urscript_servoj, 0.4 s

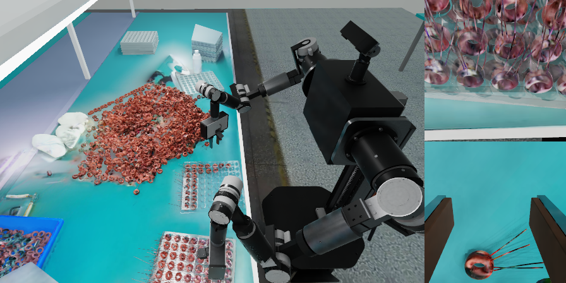R joints 154 -92 -121 -75 36 129 -89, 482 -180 66, 0 0 -100, 77 64 0, 38. L joints -128 -90 103 -111 -14 146 -20, 495 458 129, 3 -1 -100, -4 -100 1, 74. Camera 509 806 965, -1 -75 -67, -100 2 0
servoj([2.6826, -1.6044, -2.1170, -1.3074, 0.6214, 2.2525, -1.5566]) # right
rq_move(124) # right
servoj([-2.2340, -1.5768, 1.7921, -1.9432, -0.2372, 2.5464, -0.3441]) # left
rq_move(0) # left

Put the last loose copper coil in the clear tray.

servoj([2.6980, -1.4942, -2.0777, -1.2608, 0.6290, 2.2223, -1.6831]) # right
rq_move(122) # right
rq_move(3) # left
